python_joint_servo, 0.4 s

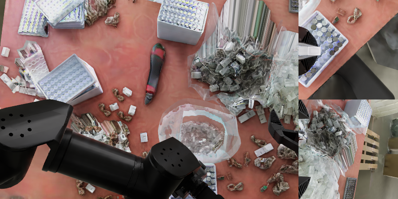R joints 29 -7 -21 -129 3 40 36, 372 -337 174, 78 20 -59, 24 -97 0, 94. L joints -59 6 -115 -100 9 49 -39, 167 -122 38, -19 -20 -96, -71 70 -1, 17. Camera 241 -6 956, 17 1 -99, 3 -100 0
right.servo_j([0.511, -0.124, -0.372, -2.248, 0.044, 0.698, 0.628])
right.gripper.move(0.094)
left.servo_j([-1.036, 0.096, -2.010, -1.749, 0.157, 0.859, -0.676])
left.gripper.move(0.017)

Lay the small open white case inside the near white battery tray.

left.servo_j([-0.993, 0.106, -1.990, -1.730, 0.094, 0.852, -0.712])
left.gripper.move(0.005)
